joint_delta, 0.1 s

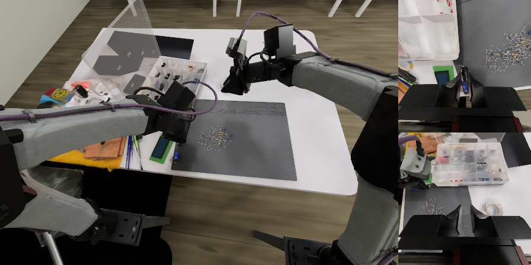R joints 21 127 100 -16 -51 -36, 472 -6 123, 16 89 -43, 98 -18 0, 22. L joints -32 100 59 -28 -7 -19, 300 133 34, 38 -8 -92, -21 -98 0, 18. Camera 62 2 564, 45 12 -89, 13 -99 -7

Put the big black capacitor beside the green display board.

R500500500500500500499 L499502490513491493488
